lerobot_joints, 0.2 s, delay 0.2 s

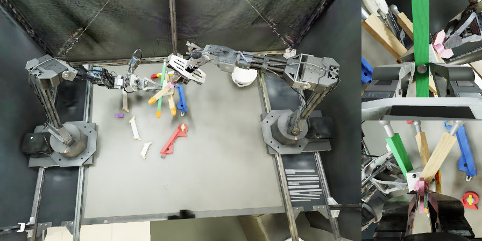R joints -24 9 1 9 51 80, 179 10 207, 6 50 -86, -28 -82 -50, 7. L joints 51 20 44 63 -80 -91, 188 70 154, -18 -98 5, -33 11 94, 20. Camera -283 1 1022, 34 -1 -94, -5 -100 -1
{"right_j1.pos": -24.3, "right_j2.pos": 9.1, "right_j3.pos": 1.3, "right_j4.pos": 9.2, "right_j5.pos": 51.0, "right_j6.pos": 79.9, "right_grip.pos": 10, "left_j1.pos": 51.3, "left_j2.pos": 20.3, "left_j3.pos": 43.8, "left_j4.pos": 63.4, "left_j5.pos": -80.0, "left_j6.pos": -91.4, "left_grip.pos": 30}

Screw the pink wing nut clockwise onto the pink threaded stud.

{"right_j1.pos": -24.5, "right_j2.pos": 8.9, "right_j3.pos": 1.3, "right_j4.pos": 9.1, "right_j5.pos": 50.9, "right_j6.pos": 79.7, "right_grip.pos": 0, "left_j1.pos": 51.9, "left_j2.pos": 20.2, "left_j3.pos": 43.3, "left_j4.pos": 64.9, "left_j5.pos": -80.2, "left_j6.pos": -76.4, "left_grip.pos": 0}
